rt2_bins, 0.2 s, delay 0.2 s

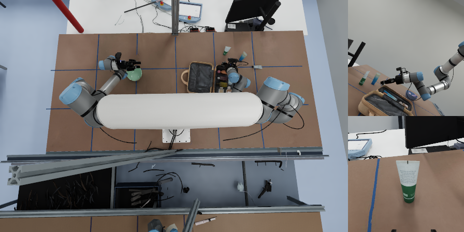R 595 -494 113, 75 -13 -65, -17 -98 -1, 47. L 499 298 296, -1 -100 0, -87 1 50, 57. Camera -175 29 1620, 18 0 -98, -3 -100 0

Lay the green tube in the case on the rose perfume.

0 159 127 125 127 127 124 68 128 128 128 128 128 128 90
